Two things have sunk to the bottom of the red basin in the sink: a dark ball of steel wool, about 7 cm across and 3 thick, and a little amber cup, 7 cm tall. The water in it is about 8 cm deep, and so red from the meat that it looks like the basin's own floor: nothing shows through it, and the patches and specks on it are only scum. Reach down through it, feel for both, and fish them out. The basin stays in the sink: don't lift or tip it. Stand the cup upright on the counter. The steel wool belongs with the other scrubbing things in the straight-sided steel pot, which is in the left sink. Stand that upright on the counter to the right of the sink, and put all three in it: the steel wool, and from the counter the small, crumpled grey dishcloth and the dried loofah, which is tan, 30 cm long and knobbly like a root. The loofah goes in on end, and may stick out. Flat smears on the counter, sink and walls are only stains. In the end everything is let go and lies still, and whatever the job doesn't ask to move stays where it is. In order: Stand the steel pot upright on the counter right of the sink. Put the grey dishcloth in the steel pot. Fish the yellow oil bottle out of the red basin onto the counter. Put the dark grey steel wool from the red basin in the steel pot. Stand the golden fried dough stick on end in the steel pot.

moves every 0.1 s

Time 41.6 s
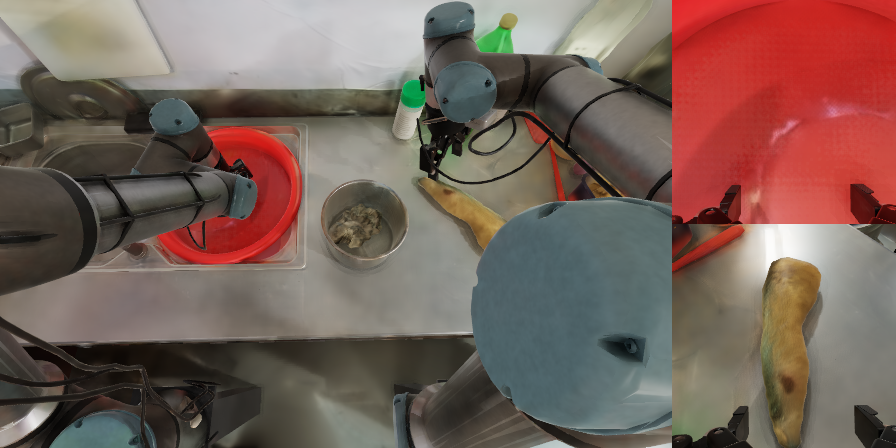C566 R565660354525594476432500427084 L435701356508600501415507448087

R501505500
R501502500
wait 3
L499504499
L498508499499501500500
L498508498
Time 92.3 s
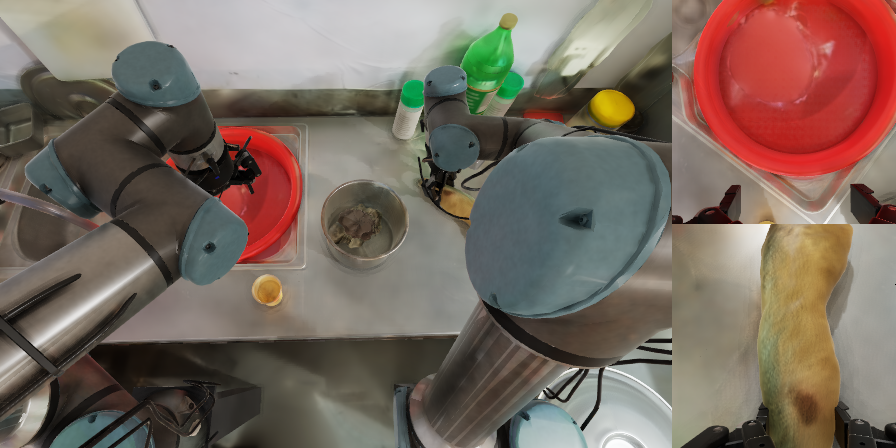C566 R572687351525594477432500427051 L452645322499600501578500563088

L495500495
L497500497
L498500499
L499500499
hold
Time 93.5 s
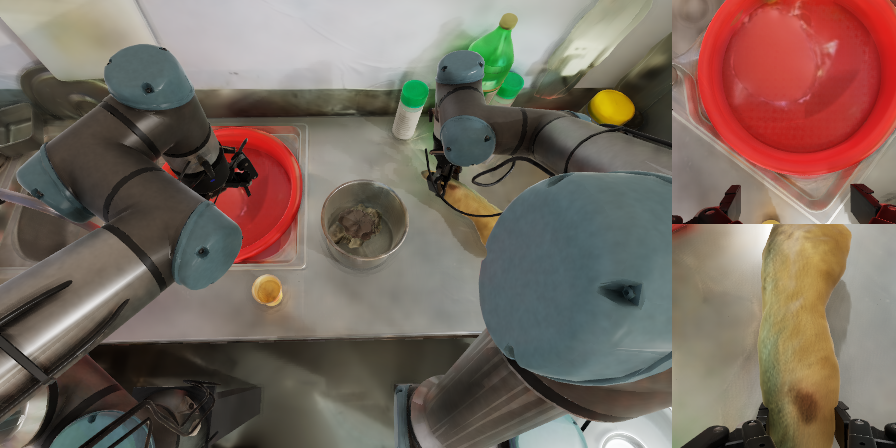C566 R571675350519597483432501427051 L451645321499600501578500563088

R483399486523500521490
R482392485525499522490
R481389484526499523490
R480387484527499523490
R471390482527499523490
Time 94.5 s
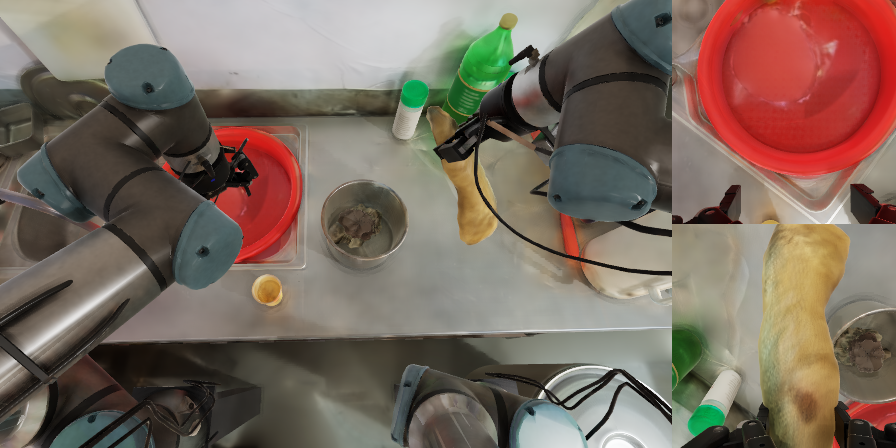C566 R548617340473590534431506428051 L451645321499600501578500563088

R398468478518499517490
R399476479516499515490
R410482481514499513490
R421485483512499511490
R438489486510499509490
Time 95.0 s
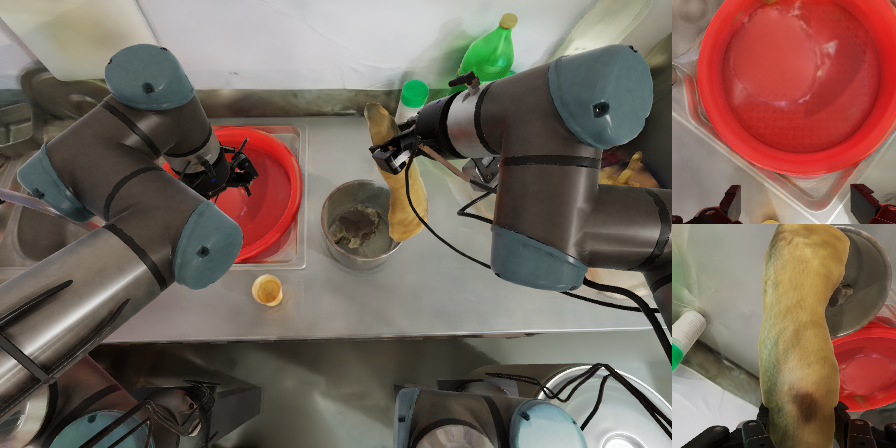C566 R520610335460579547431508428051 L451645321499600501578500563088

R451491489507500507490
R468493492505500505490
R480495495503500503490
R489497498
R495498499
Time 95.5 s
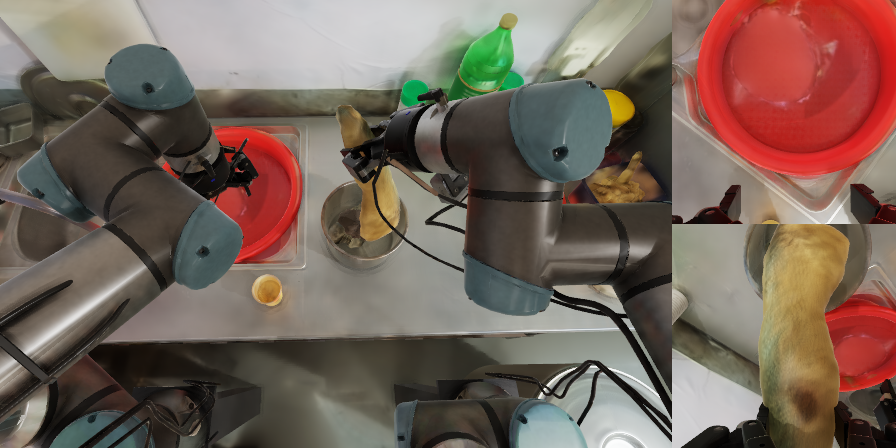C566 R510609333457574551430508429051 L451645321499600501578500563088

R497498500
hold
hold
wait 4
R499510501
R498521501
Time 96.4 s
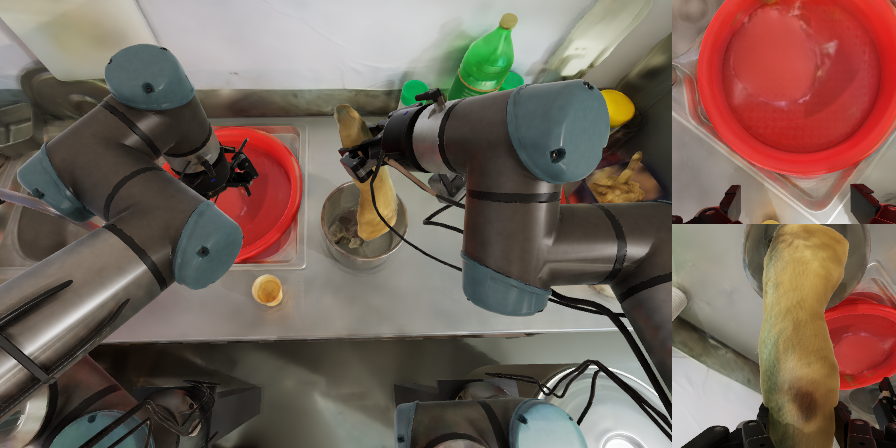C566 R510609333456574551430508429051 L451645321499600501578500563088

R496540502
R494556502
R492564503499500499490
R490568504499500498490
R489562505497500496490
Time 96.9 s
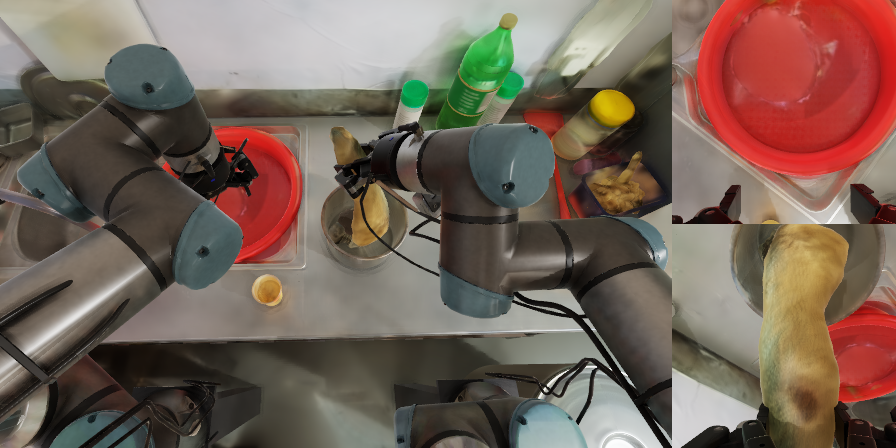C566 R508624334457574551430509429051 L451645321499600501578500563088

R489555507496500495490
R489547508494500494490
R489542510492500493490
R488539511491500492490
R487535513491500491490
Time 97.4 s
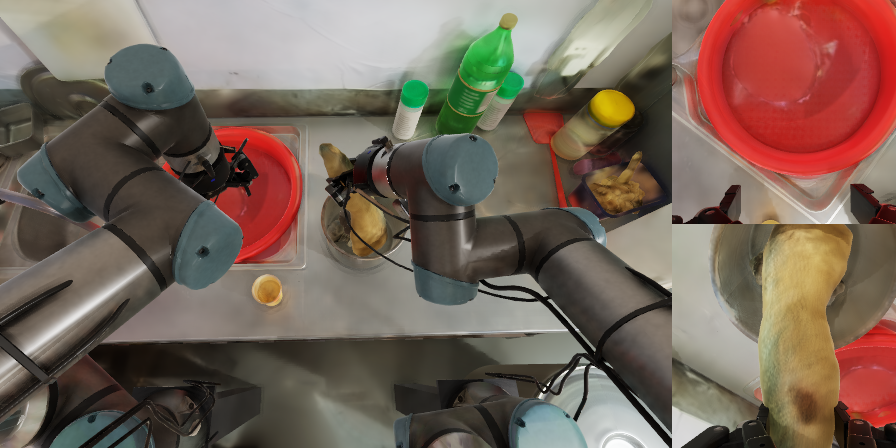C566 R504638337462580546431509428051 L451645321499600501578500563088

R487535513490500491490
R487534513490500491490
R488532512491500491490
R489529510491500492490
R492521507494500494490
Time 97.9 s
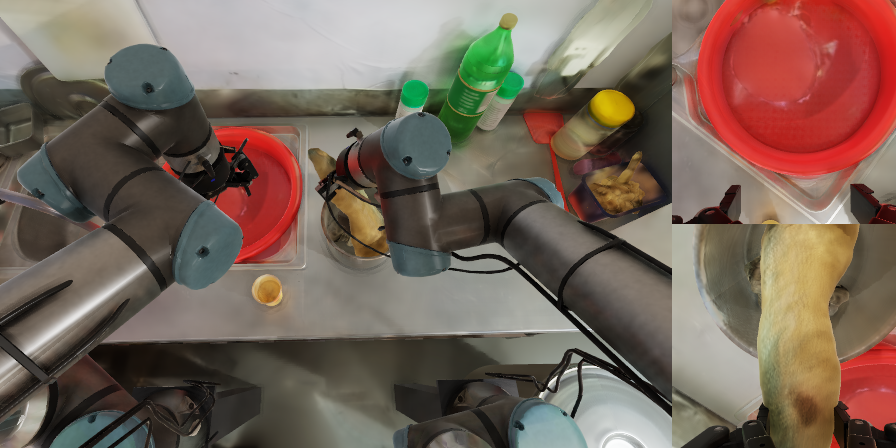C566 R501647341469587538432508427051 L451645321499600501578500563088

R495514504496500496490
R497508502498500498490
R499505500
R500503500
hold
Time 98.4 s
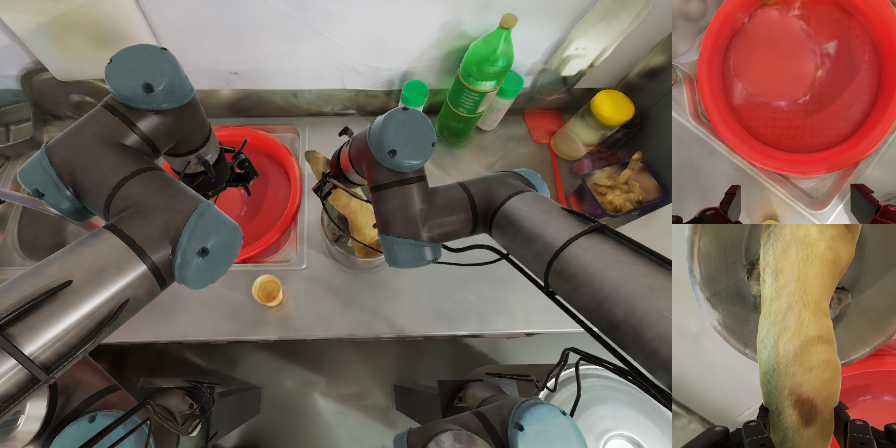C566 R500650342472589536432508427051 L451645321499600501578500563088

hold
hold
hold
R500500499500500500537
R500500499500500500537
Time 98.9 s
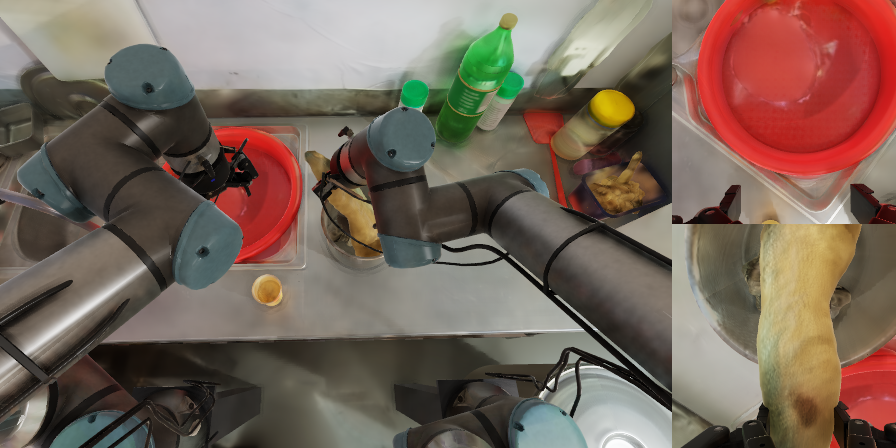C566 R500650342472589536432508427051 L451645321499600501578500563088

R500500499500500500537
R500500500500500500537
R500499500500500500530
R500499500500500500515
hold
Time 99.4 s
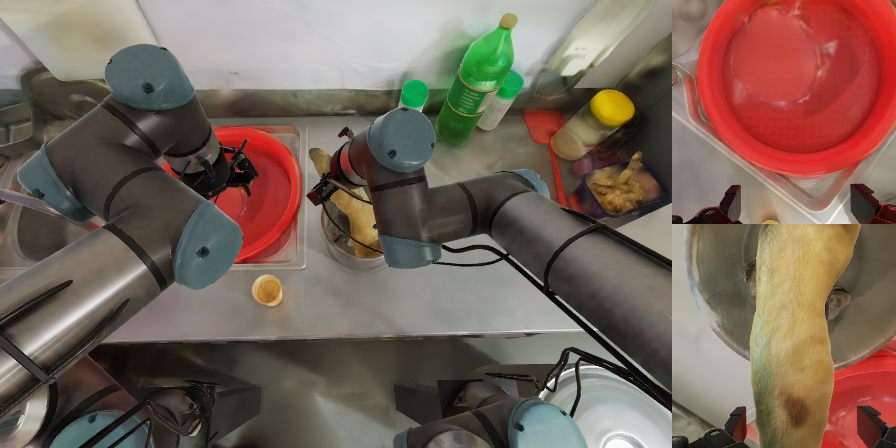C566 R500650341472589536432508427087 L451645321499600501578500563088

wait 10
R503491496
R506481492
R512465486
R516452481
R524443480
R531438481
